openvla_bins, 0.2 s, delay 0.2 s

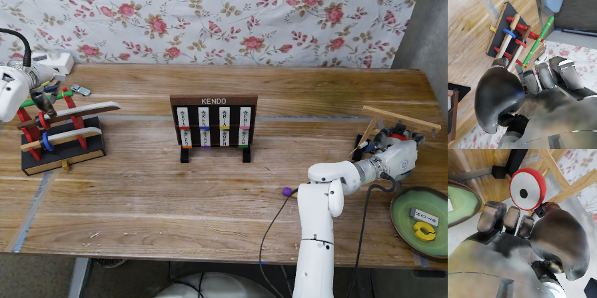R 453 -46 886, 37 -68 63, -93 -30 23, 22, tips 32 -143 244, 31 -175 243, 29 -143 144, 51 -138 138, 63 -148 117. L -420 -102 832, -31 53 79, -23 -85 48, 24, tips -43 152 228, -41 185 228, -14 157 133, 6 160 130, 24 168 117. Camera 877, 0 -57 -82

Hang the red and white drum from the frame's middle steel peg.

129 126 130 128 128 128 10 128 128 128 128 128 128 128 128 128 128 128 128 128 128 128 128 128 128 128 128 128 73 128 128 128 128 128 128 128 128 128 128 128 128 128 128 128
